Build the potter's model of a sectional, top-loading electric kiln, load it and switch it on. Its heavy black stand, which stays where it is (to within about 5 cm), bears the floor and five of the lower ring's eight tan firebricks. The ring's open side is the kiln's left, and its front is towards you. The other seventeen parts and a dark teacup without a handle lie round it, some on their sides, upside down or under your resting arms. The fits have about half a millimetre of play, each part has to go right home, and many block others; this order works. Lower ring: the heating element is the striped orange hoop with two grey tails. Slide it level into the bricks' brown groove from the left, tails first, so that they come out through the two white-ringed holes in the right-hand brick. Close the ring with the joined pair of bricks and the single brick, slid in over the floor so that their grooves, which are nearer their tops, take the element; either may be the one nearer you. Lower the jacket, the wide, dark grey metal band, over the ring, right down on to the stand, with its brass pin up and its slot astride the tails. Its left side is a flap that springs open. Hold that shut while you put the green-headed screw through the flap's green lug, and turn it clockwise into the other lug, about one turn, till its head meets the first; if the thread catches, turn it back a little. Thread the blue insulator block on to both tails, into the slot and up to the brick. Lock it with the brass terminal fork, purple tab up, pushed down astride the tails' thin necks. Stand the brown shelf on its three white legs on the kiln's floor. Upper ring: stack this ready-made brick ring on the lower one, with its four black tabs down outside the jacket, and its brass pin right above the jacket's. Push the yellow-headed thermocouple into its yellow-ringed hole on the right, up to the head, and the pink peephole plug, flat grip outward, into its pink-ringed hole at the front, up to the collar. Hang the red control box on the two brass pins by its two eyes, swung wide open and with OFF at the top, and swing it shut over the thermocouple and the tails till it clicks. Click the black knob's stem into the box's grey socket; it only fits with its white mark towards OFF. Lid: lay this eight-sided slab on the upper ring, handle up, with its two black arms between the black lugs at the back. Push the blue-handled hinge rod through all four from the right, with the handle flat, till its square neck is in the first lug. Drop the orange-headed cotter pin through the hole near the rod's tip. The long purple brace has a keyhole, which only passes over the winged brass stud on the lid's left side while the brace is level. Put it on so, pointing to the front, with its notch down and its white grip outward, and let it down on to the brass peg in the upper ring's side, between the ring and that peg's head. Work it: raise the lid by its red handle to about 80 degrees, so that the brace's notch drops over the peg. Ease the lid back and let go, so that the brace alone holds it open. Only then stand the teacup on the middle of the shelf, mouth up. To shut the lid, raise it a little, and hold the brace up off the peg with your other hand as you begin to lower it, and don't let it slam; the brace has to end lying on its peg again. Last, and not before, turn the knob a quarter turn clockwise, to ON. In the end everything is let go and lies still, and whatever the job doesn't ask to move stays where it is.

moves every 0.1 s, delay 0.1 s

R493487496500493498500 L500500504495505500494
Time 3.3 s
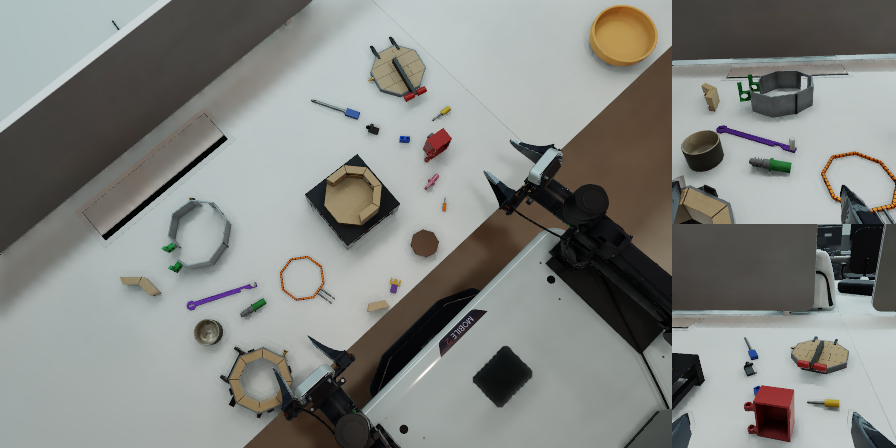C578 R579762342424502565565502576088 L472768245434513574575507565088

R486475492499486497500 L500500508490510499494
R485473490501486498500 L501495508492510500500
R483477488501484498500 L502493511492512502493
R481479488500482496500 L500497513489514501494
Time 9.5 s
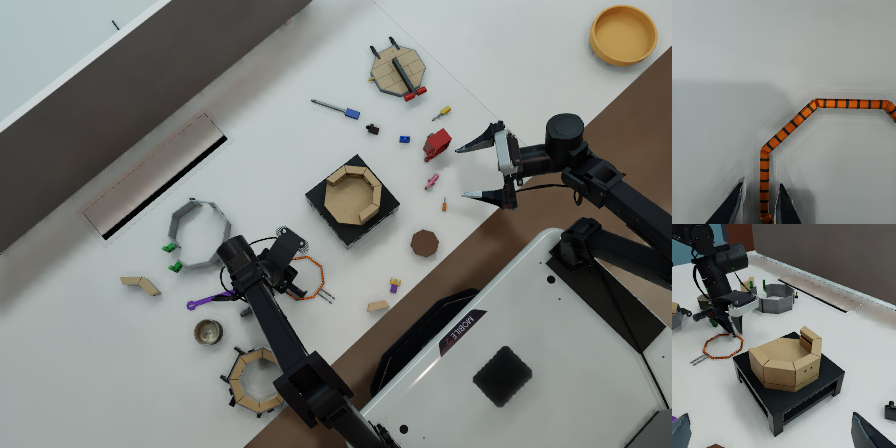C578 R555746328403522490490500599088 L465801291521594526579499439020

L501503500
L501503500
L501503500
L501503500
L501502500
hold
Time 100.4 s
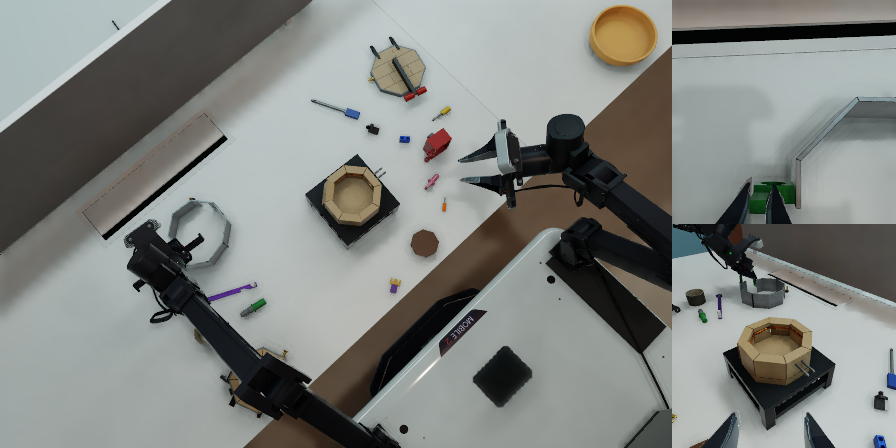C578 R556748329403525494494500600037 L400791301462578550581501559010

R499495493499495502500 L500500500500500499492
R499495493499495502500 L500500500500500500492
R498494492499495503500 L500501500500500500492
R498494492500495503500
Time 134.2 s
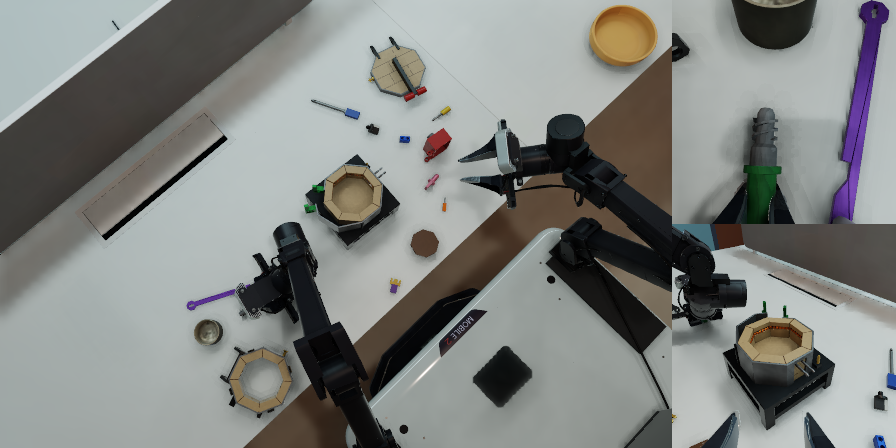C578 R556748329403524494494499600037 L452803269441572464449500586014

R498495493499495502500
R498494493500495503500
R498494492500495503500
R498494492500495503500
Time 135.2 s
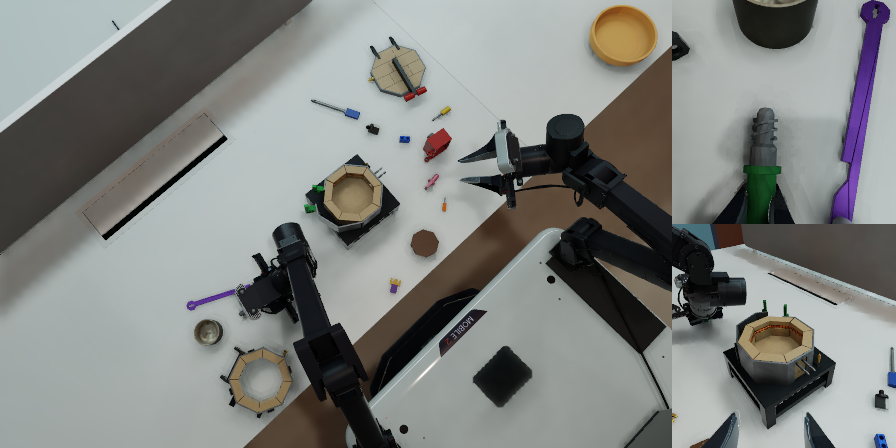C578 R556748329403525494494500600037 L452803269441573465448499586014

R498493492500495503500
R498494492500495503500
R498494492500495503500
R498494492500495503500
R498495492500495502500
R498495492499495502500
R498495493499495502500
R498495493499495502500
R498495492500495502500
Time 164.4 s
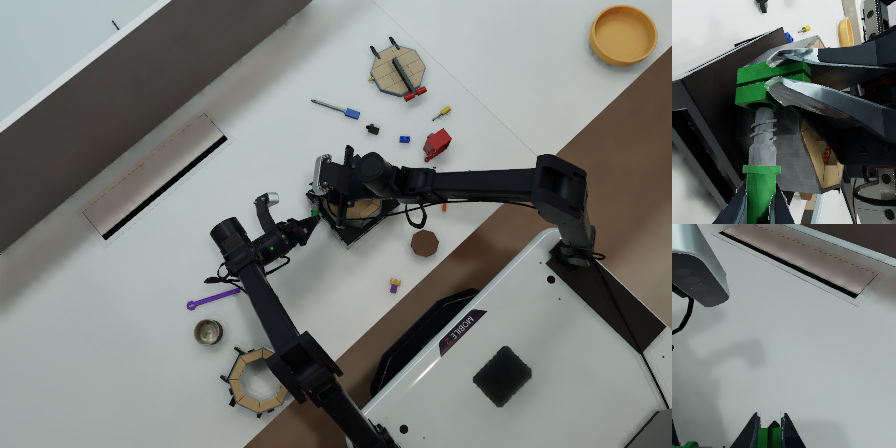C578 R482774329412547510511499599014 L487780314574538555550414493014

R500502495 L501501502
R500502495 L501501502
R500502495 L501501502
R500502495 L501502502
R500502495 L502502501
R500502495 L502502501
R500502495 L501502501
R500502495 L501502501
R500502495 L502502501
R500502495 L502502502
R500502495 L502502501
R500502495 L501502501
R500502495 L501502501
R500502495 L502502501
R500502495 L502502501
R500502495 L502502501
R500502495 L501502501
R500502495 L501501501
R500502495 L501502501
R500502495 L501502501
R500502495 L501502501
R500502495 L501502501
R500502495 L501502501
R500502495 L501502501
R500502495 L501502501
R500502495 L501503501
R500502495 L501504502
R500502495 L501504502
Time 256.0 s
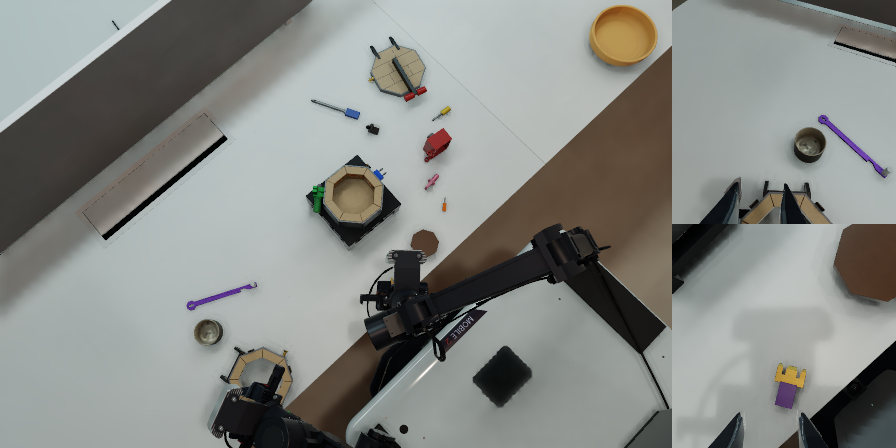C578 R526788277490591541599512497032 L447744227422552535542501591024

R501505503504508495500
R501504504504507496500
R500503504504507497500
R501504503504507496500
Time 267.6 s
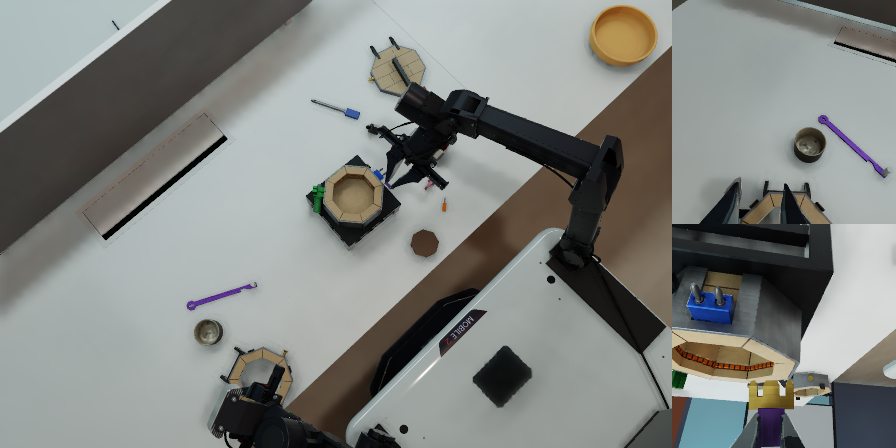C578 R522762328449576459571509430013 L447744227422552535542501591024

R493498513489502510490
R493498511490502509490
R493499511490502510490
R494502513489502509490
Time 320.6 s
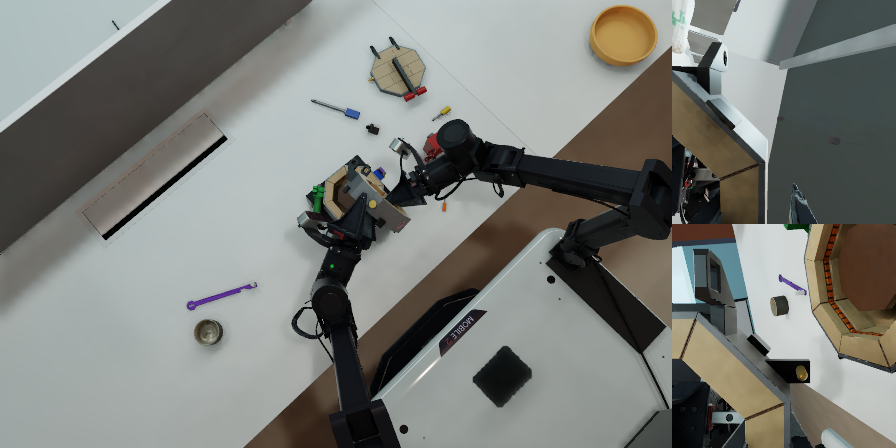C578 R519755313414535462534594508019 L513728313540471587461409488033

R501503499 L500508492498502501500
R501503499 L497510487498502502500
R501503500 L496511485497502502500
R501502502 L496510487497502502500
R501502503 L496510490498501501500
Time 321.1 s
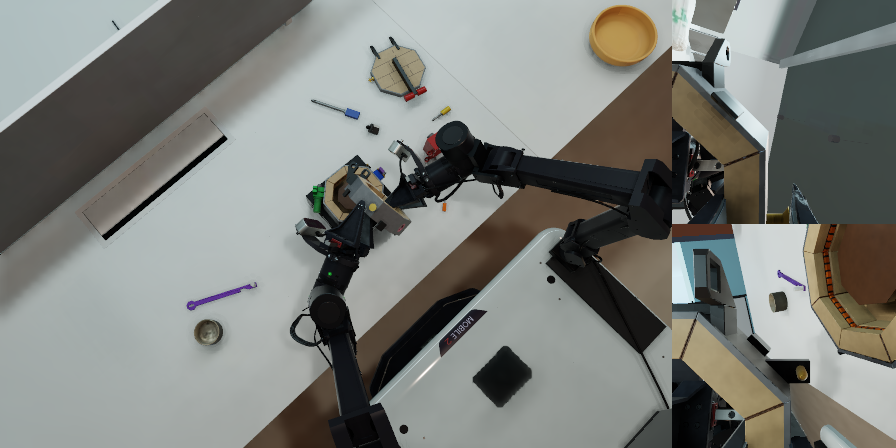C578 R519755312415535461534594509019 L512729309541471587461409488034

R501502504 L496510491
R501502504 L496509492497501501500
R501502504 L496509492497501501500
R501501504 L496509492497501501500
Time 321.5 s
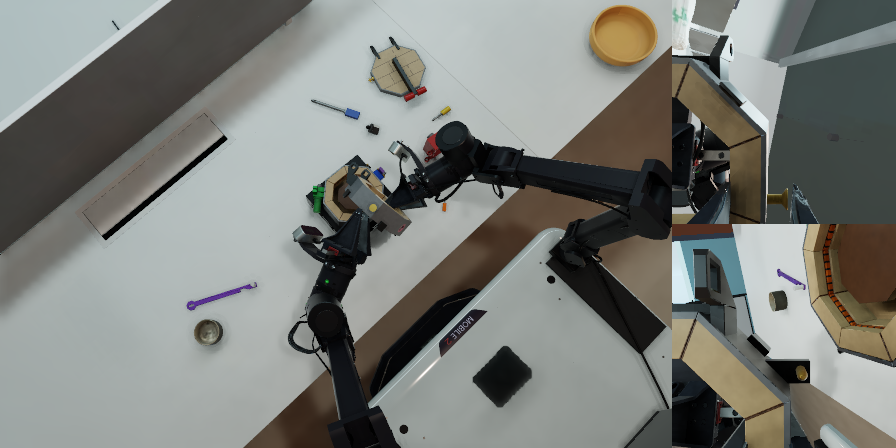C578 R519755312415535460534594509019 L511730306541471587461409488034

R501501504 L497509494497501501500
R500496499 L503516498494503501500
R499494497 L505519501493504500500
R499494497 L505518501493504500500
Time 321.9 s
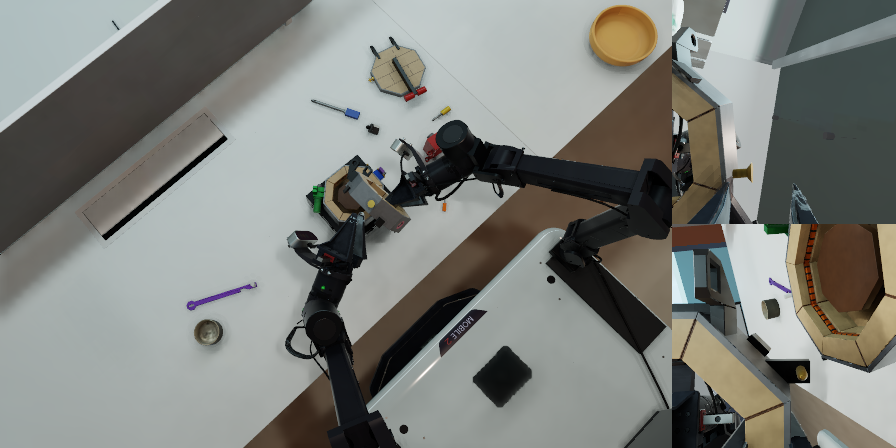C578 R520757314415538464538592507019 L509727304539467586462409483034

R499493497500498503490 L505518501493504501500
R499493497500498503490 L505519502492504500500
R499493497500498503490 L505519502492504500500
R499493497 L505519502492504500500
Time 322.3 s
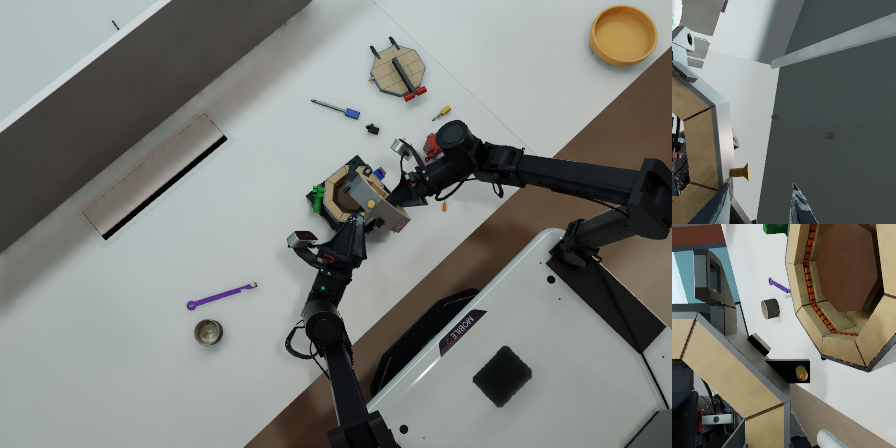C578 R520757314415538464538592507019 L509727304539467586462409482034

R499494497 L505519502492504500500
R499496498 L505519502492504501500
R500497499 L504516501494503501500
R500498500 L503510500496502500500
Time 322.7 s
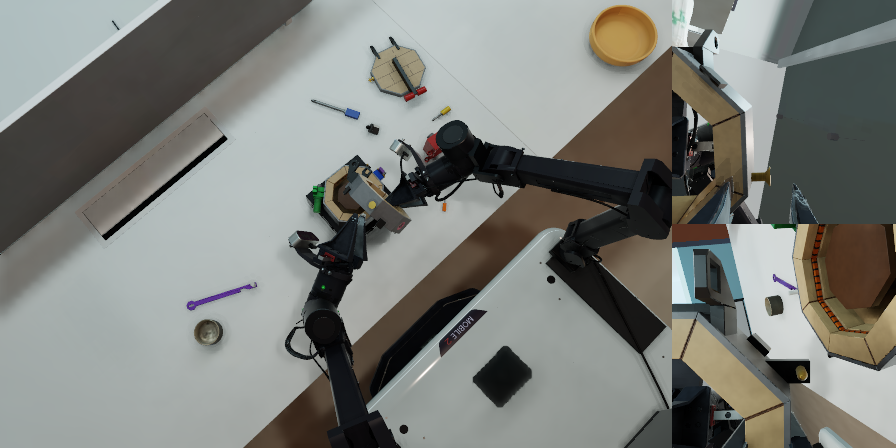C578 R519757313415536462536593508019 L510729304540471587462408487034

L502507500497502500500
L502507501497502500500
L502507501
L502506501
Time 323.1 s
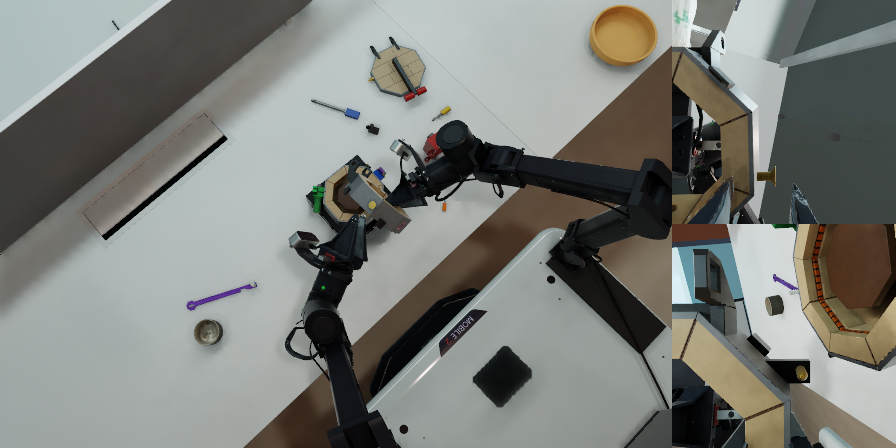C578 R519756313415536462536593508019 L510730304541471587462408487034

L502506501
L502506501
L502506501
L502506500
L501505500
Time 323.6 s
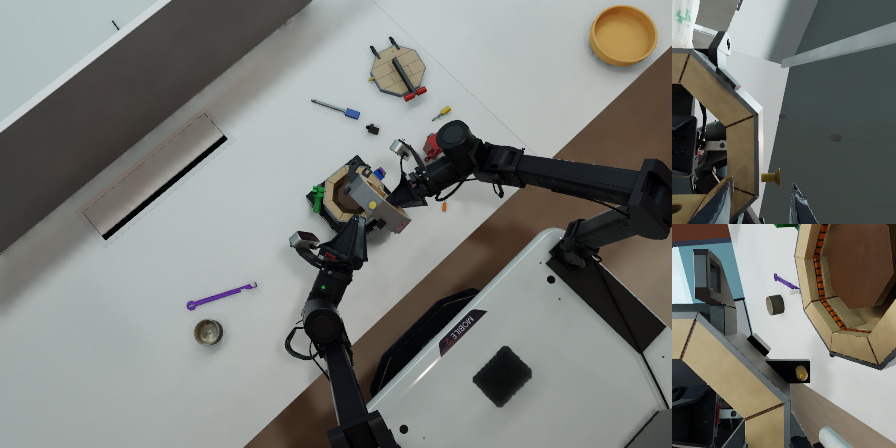C578 R519756313415536462536593508019 L510730304541472587462408488034

L501504500
L501504500
L501504501
L501504501
L501504500
L499511494499500506500
L496519489500499512500
L496517487501499518500
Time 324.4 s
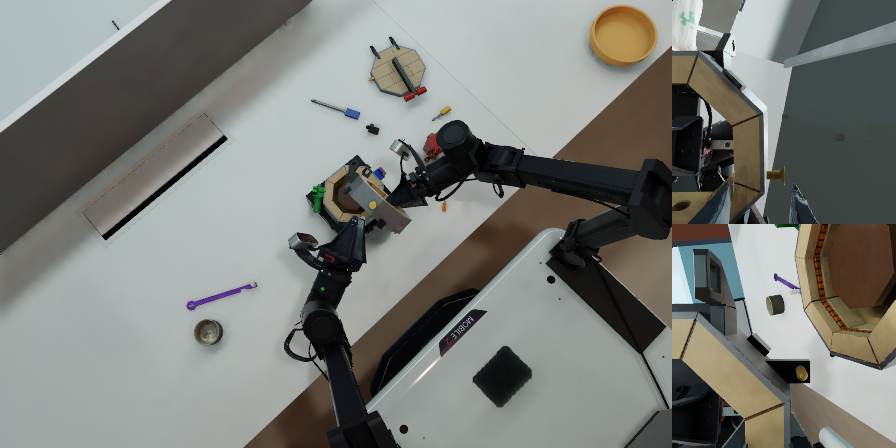C578 R519756313415536462536593508019 L509732303542474587465407488034

L498511488502499521500
R498501505506500495490 L499508490503499523500
R497501510512500489490 L499511491502498523500
R497506513516500485490 L498511490501498522500
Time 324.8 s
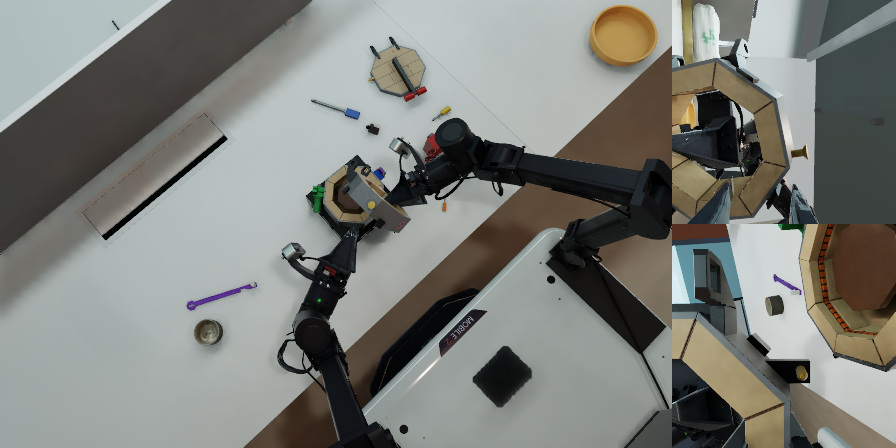C578 R519754314416539463537592512019 L507735299545481587490402483034

R500514512517500483490 L498511490501498522500
R501516512517499482490 L497512490501498522500
R501513513517499483490 L498512491501499523500
R502511513517499483490 L498512490501499523500
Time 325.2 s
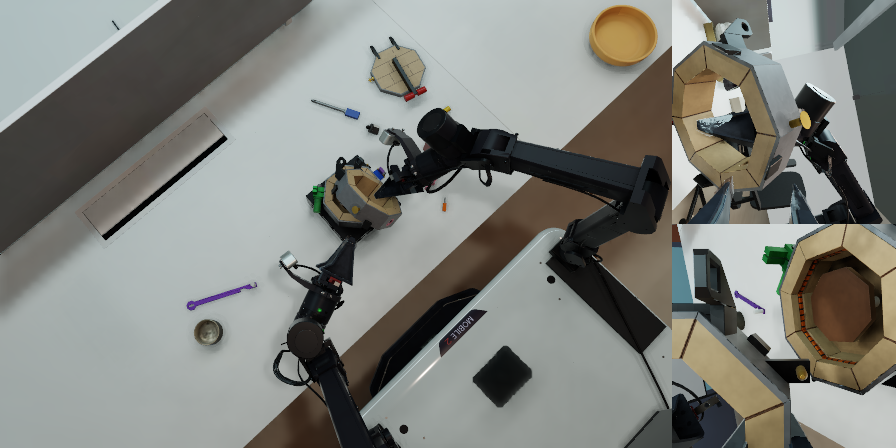C578 R516755319424559473552580530019 L505738295546490588518404479034

R502512512517499483490 L498511490501499522500
R503512513517499483490 L497509490501498522500
R503511513517500483490 L497509491501498522500
R504510514517500482490 L497509491501499523500
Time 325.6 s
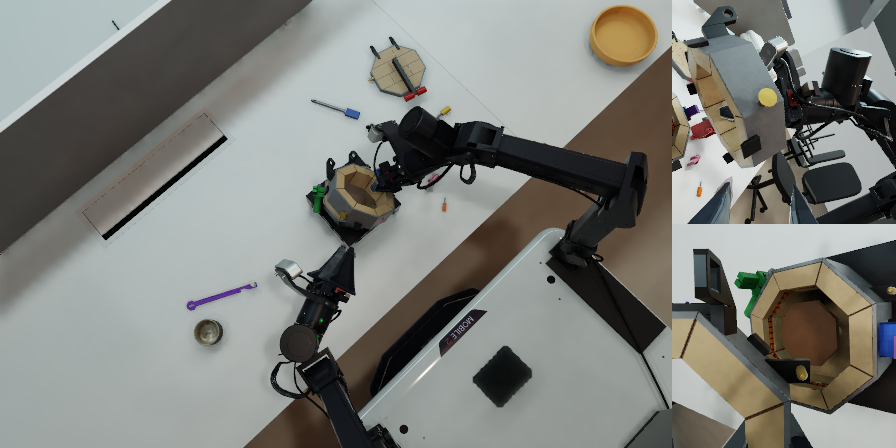C578 R515757324436576486564562546019 L503740291544499590545413478034

R503510514518499482490 L497510490502499523500
R505510514518499482490 L497510490502499522500
R505510514518500482490 L496510490502498522500
R506509515517500482490 L496510490501498522500
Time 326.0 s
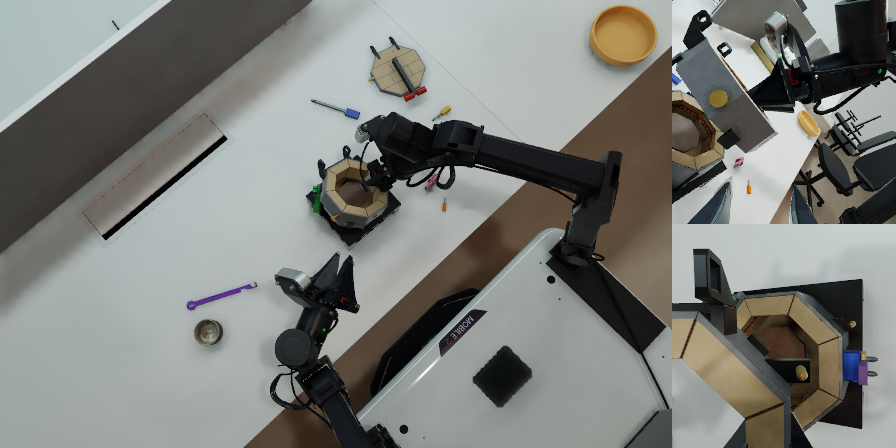C578 R514758328451587503572539558019 L501742288540508591568431476034

R506508516518500482490 L496510490501498522500
R507509515517500482490 L497510490501498522500
R507510515517500483490 L496509490502498522500
R508516511511500487490 L497510490501499520500
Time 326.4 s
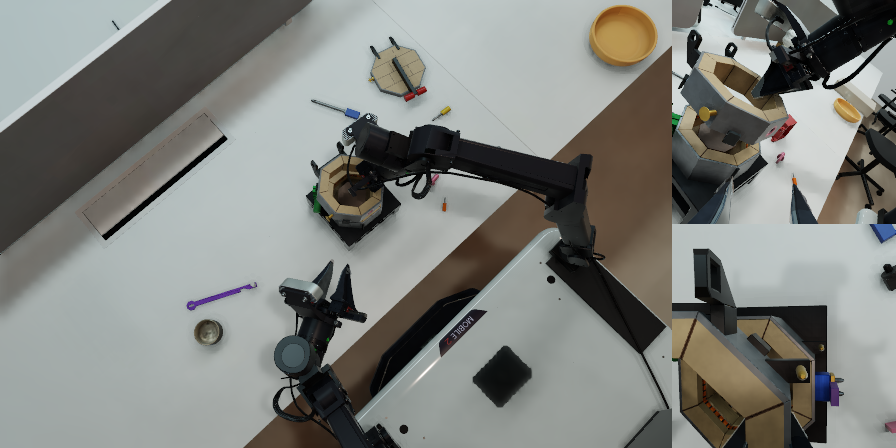C578 R512759333466592519575515564019 L498744284534514593585454476034

R509519508507501492490 L497510492500499517500
R508518505504501495490 L499509493500499514500
R506511505504501496490 L500508496499500508500
R505501504504501498490 L499507495500500509500
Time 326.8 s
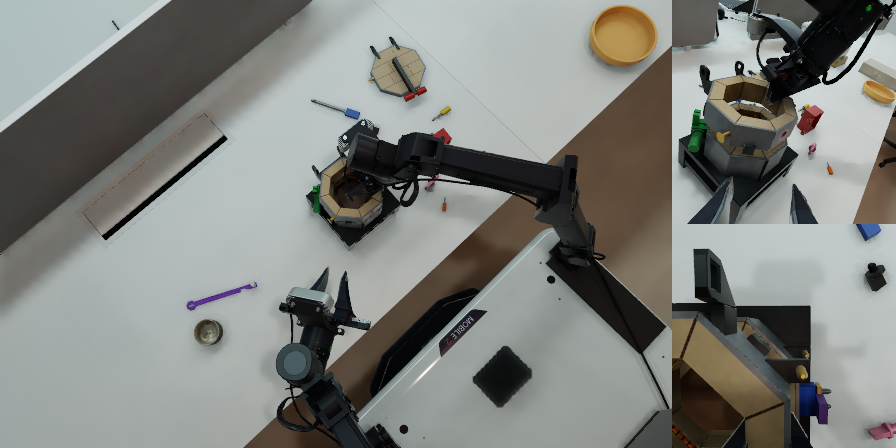C578 R513766334473593524576505565019 L497745282528518594594473478034

R506499504503501498490 L498507493500499512500
R506500504503501497490 L498507493500499513500
R506501504503501497490 L498508493500500513500
R507501504503501497490 L498509493500499514500
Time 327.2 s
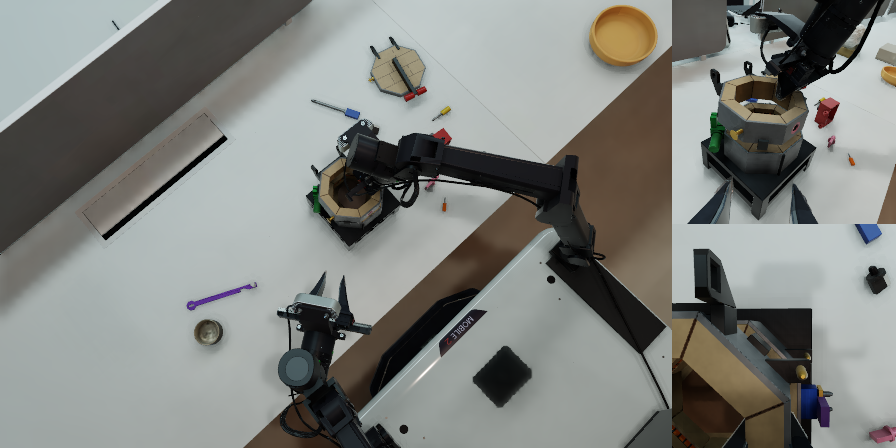C578 R513766334472593524576506565019 L495746280523520595597488479034

R507501504503501497490 L499509493500499514500
R507501504503501497490 L500507496500500508500
R507501504503501497490 L501506498
R507501504503501497490 L501505499
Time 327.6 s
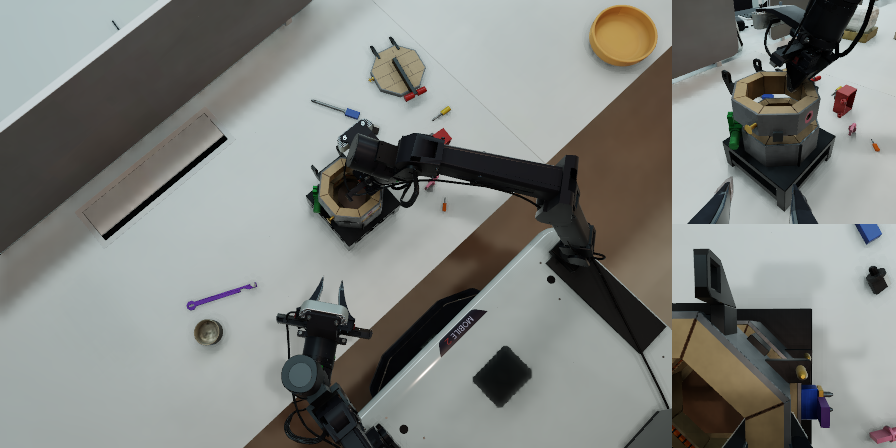C578 R513766334472593525576505565019 L494747278518521596598503481034

R505500503502501497490 L501504499
R505500502502501497490 L502504500
R505500502502500498490 L502503500
R505503502502500497490 L502503500
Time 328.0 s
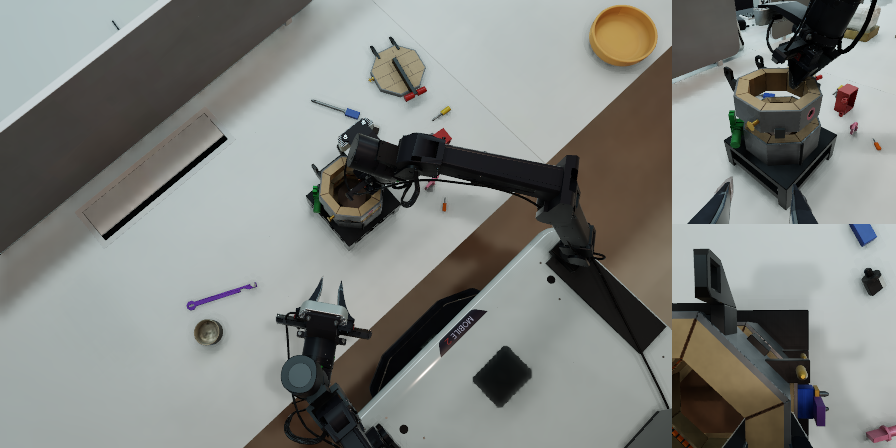C578 R513765335473593525576505565019 L494747278518522596598503481034

R505502502502501497490 L502504500
R505501502 L502504500
R505501502 L502503500
R504501502 L502504500
R505501503 L502504500
R505502503 L502504499
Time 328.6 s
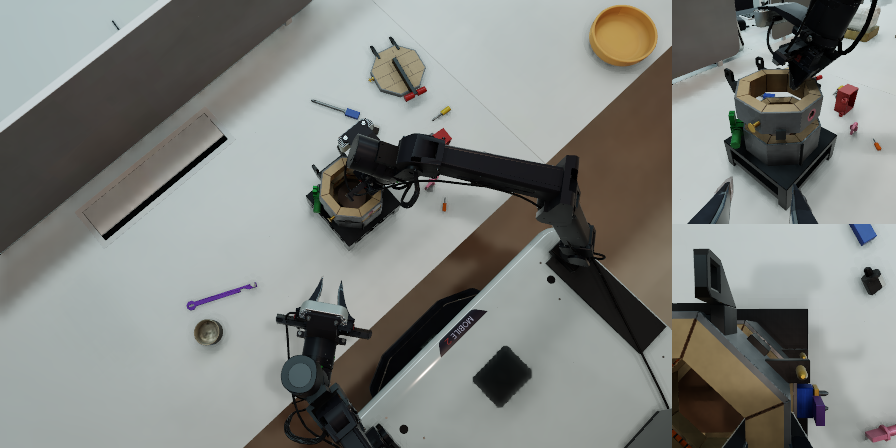C578 R513765335473593526576504565019 L494747278518522596598503481034

R505502502 L502504499
R505502502 L502504500
R505502502 L502503500
R505502503 L502503500
R505502503 L503503500
R505502502 L503503500
R505502502 L502503500
R505502503 L502503500
R505502502 L502503499
R505502502 L502503500
R505502503 L502504500
R505502503 L502503500
R506505503 L502503500
R507508503501500497490 L502503500
R507507504 L502504500
R506505504 L502503500
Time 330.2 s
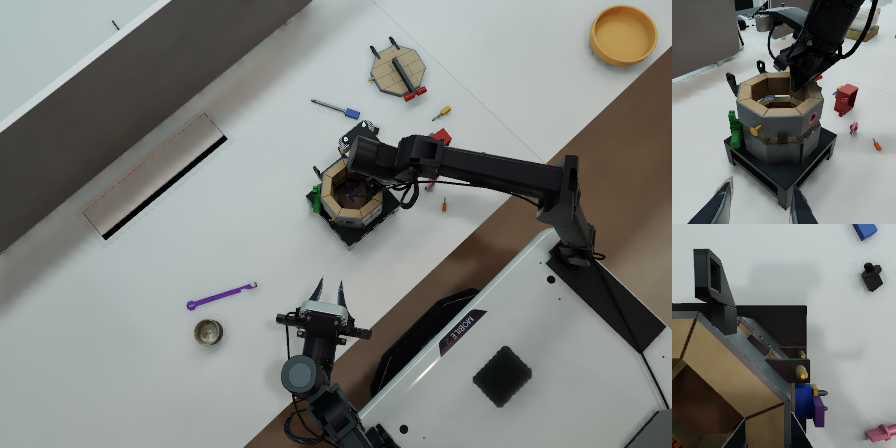C578 R514767334474593525576503565019 L494747278518522596598503481034

R505505503 L502503499
R505505502500500498490 L502503499
R504504502 L502502499
R504502502 L503503499
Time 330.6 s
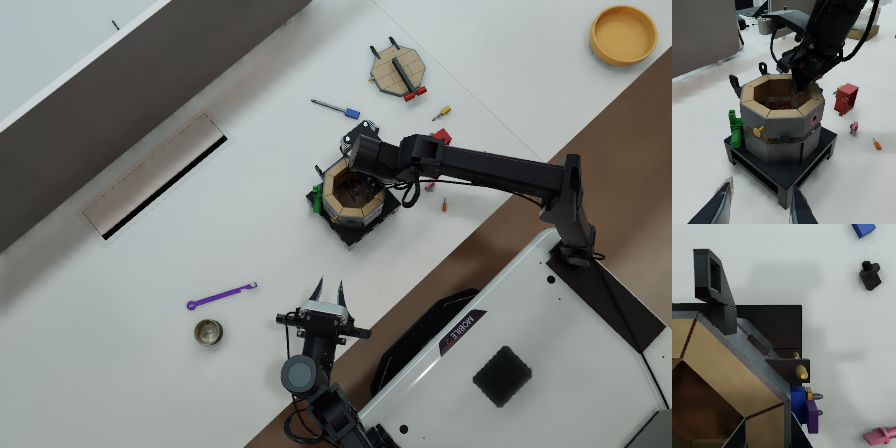C578 R515769335474593525576504565019 L494747278518522596598503481034

R504502502 L503503500
R504502501 L502503500
R504502501 L502503500
R504502501 L502502499
R504502501 L502502499
R504502501 L503502499
R503501501 L503502499
R503501501 L503503500
R503501501 L502503500
R502500501 L502503500
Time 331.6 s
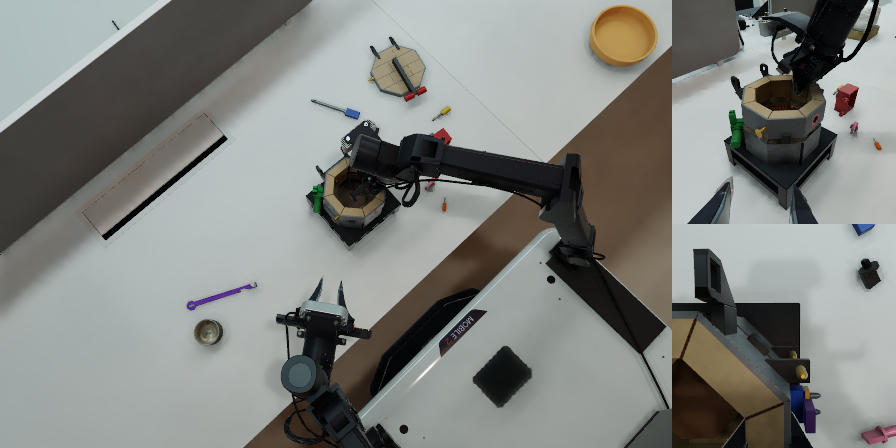C578 R516769335475594525576503565019 L494747278518522596598503481034

R502500501 L502503499
R502500501 L502503499
R501500501 L502503500
R501500501 L503502500
R501500502 L503502499
R501500502 L503503499
R501500501 L502503500
R502499501 L502503500
R501500501 L503503500
R501500501 L502502499
R501499501 L502502499
R501500501 L502503499
R501500502 L503502500
R501500502 L503502500
L503503499
L502502499
L502502499
R500499501 L502503500
R499498500 L502503500
L502503499
L502502499
R500502499 L502502500
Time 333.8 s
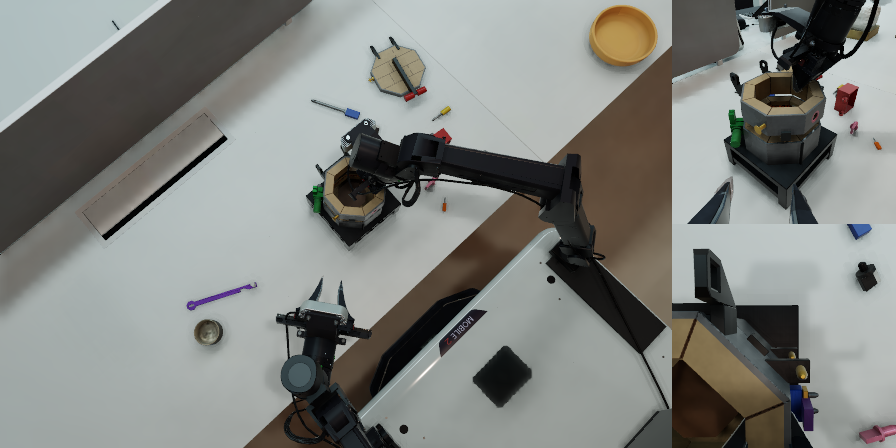C578 R515768336475593525576503565019 L494747278518522596598503481034

R499502500 L503502500
L503502499
L502502499
L502502500
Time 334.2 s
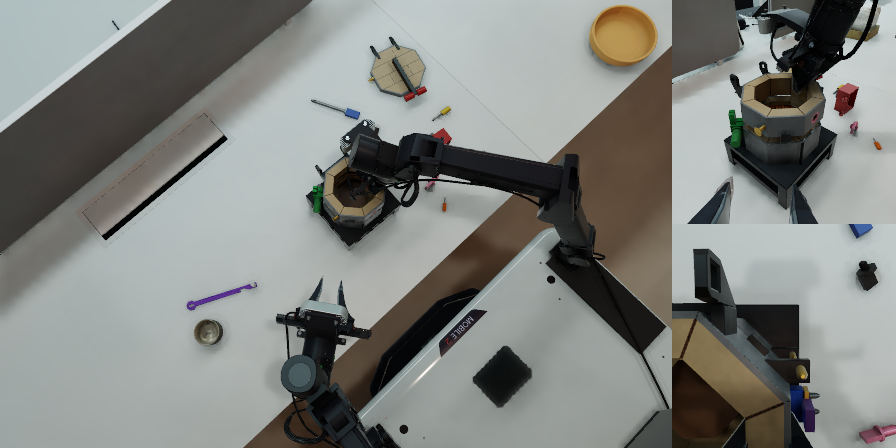C578 R515768336475594525576502565019 L494747278518522596598503481034

L503503500
L503503500
L502502500
L502502499
L502502499
L502503499
L502503500
L502503500
L502502499
L502502499
L502503499
L502503499
L502502500
L503502500
L502502499
L502502499
L502503500
L503503500
L502502499
L502502499
L502502499
L503503500
R500500499 L503503500
R500499498 L502502500
L502502500
L502502500
L502502500
L502502499
L502502499
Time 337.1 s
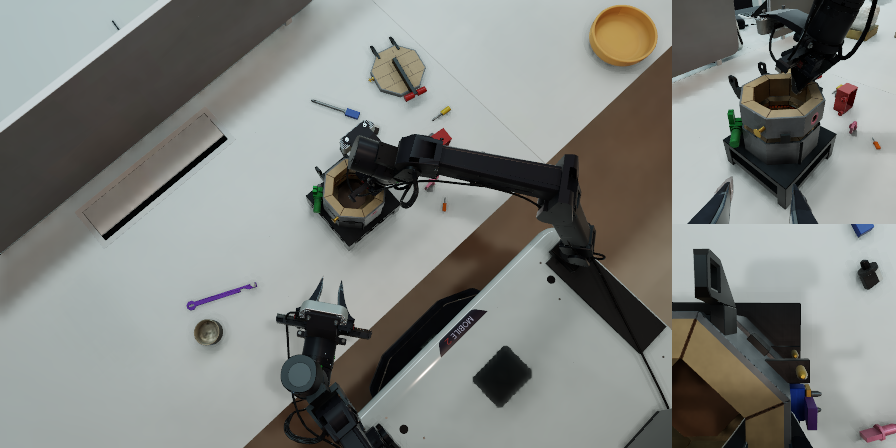C578 R515768335476594525576502565019 L494747278519522596598503480034

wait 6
R500503501
R500506501
R499506501
R499505501
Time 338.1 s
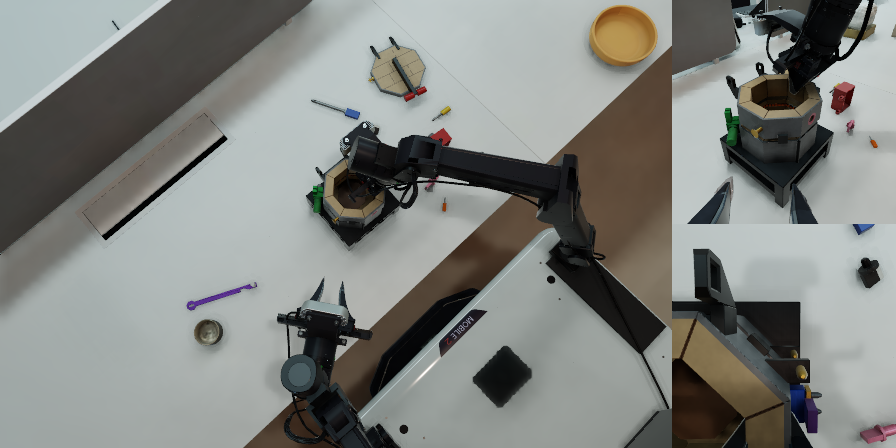C578 R515769335476594525576502565019 L495748278519522596598502480034

R499507500
R500506500
R501505499500500499490
R502506499
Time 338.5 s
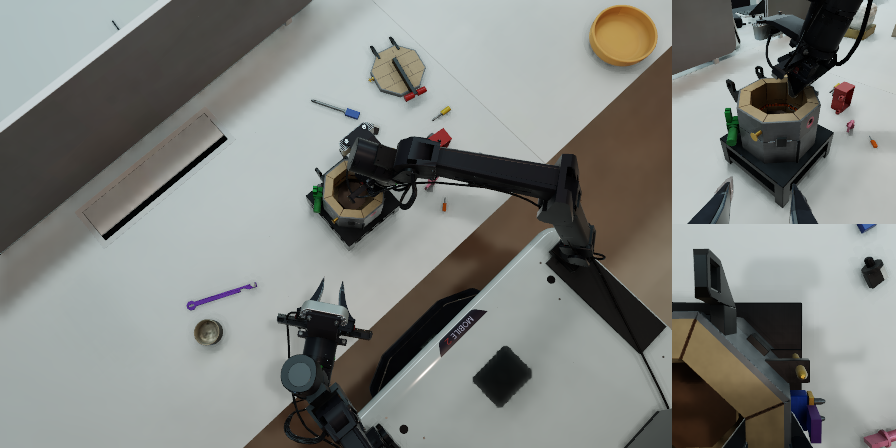C578 R515771335476594525576502565019 L495748278519522596598502480034

R503506499499500498490
R502506499
R503506498
R503506498
R502506499
R502506499
R503506498
R503506498
R502506499
R502506499
R503506499
R503506498
R502506498
R502506499
R503506499
R503506498
R502506498
R502506499
R503506499
R503506498
R502506498
R502506499
R503506499
R503506499
R502506498
R502506498
R503506499
R503506499
R502504499500500499490
R501502500
R501502500500500499514
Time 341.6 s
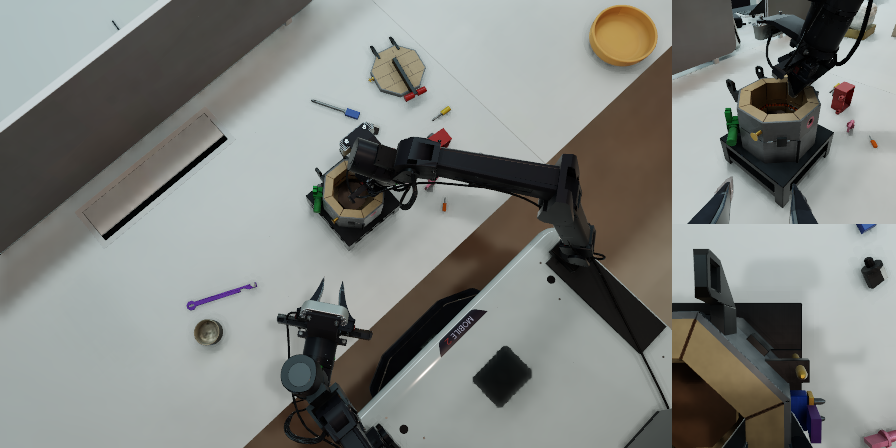C578 R515771335476594526576502565019 L494748278519522596598502480034

R502503500500500499508
R502503500500500499505
R502503500
R502503499
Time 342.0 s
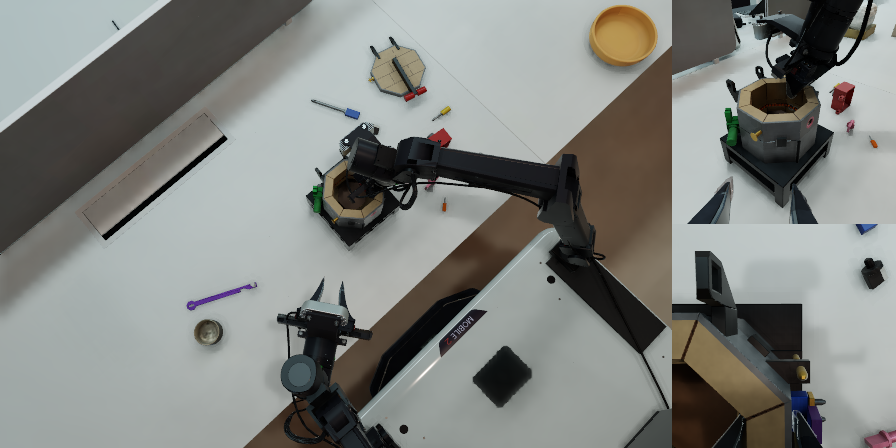C578 R515771335476593526576502565027 L494748278519522596598502480034

R502503499
R502502500
R502502500
R502502499
R504493497500500499513
R506483494500500499513
R511474490500496500507
R516471487500492501500
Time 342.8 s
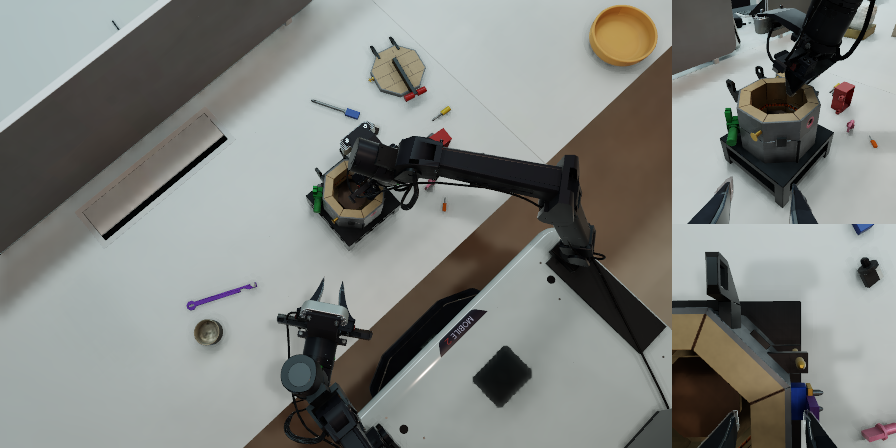C578 R516767334475593526576502565039 L494748278519522596598502480034

R520473491500486503500
R522478494500480504500
R519483503501478505500
R517485511501477506500
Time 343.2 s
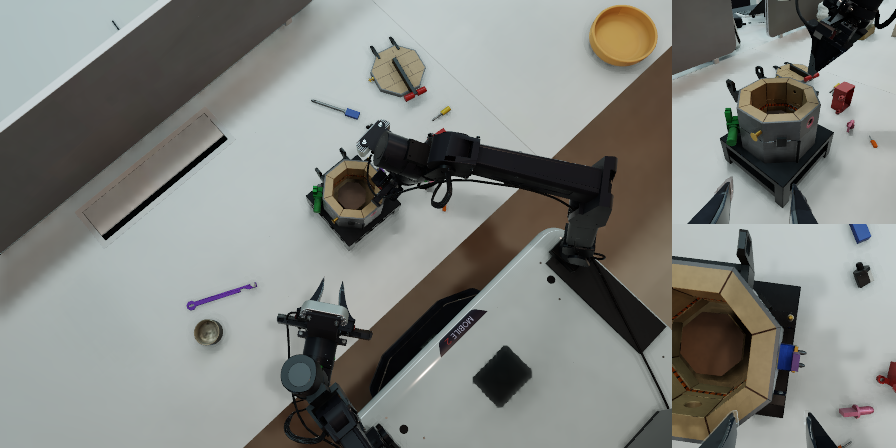C578 R523757332467592522564505577039 L494748278519522596598502480034

R516490519501476506500
R516493524501476506500
R515497528501477506495
R514500528501477505495
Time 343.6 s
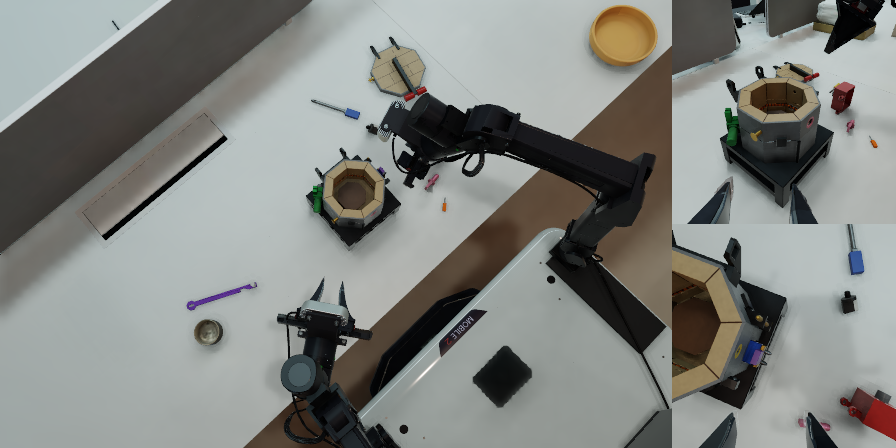C578 R531752341455588514543508590039 L494748278519522596598502480034

R509501519501482504500
R508503519501483505500
R509506523500482505500
R510506525500483505500
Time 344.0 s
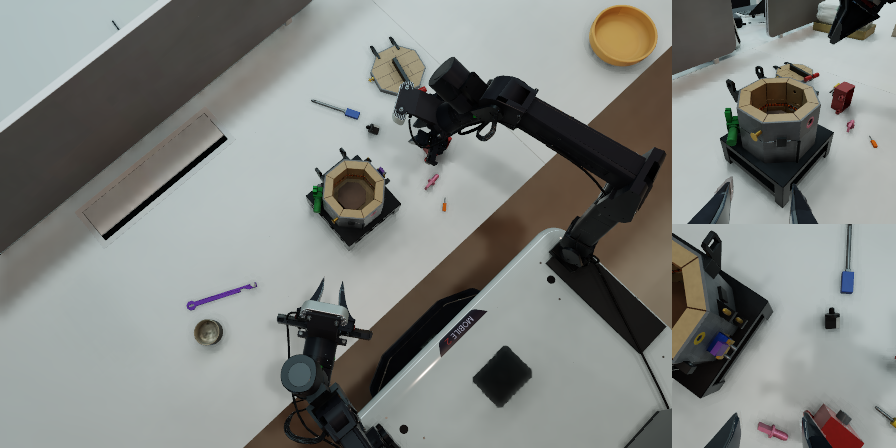C578 R536753352449586506524508597035 L494748278519522596598502480034

R510510524500483504500
R510511524499482505500
R511512524499482505500
R513514523499482505495
